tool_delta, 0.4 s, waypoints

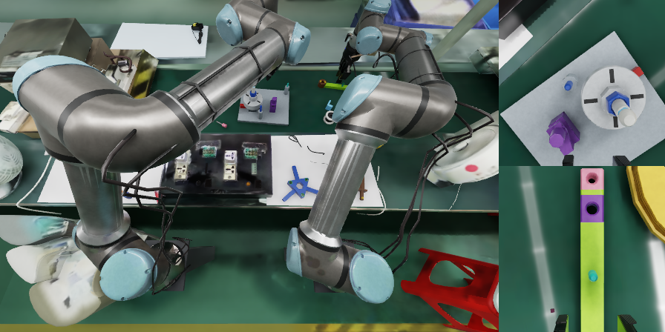R 445 694 759, 0 100 0, -17 0 -99, 41. L 61 540 608, 9 99 8, -75 1 67, 33. Camera 753, 0 93 38, 100 0 0

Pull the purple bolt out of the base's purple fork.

R500500500500500500501 L490457584502483515501
